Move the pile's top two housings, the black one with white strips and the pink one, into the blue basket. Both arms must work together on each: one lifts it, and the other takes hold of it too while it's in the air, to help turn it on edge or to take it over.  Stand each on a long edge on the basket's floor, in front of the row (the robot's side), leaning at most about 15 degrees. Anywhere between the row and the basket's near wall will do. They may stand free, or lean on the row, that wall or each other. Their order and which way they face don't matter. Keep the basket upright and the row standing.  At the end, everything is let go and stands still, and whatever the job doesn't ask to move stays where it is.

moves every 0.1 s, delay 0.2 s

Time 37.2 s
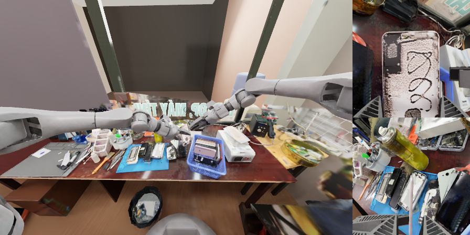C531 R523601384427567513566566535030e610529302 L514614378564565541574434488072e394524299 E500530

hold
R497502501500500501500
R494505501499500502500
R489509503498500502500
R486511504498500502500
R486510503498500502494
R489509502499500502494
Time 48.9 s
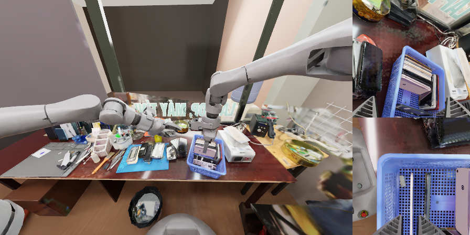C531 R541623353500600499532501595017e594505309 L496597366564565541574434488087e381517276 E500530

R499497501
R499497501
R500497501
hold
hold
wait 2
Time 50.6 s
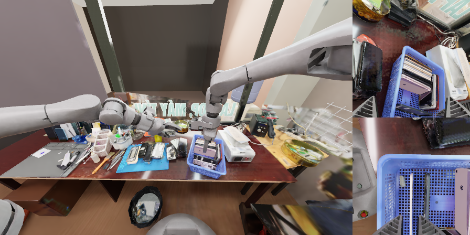C531 R541622354500600500532500595017e595504308 L496597366564565541574434488087e381517276 E500530

done
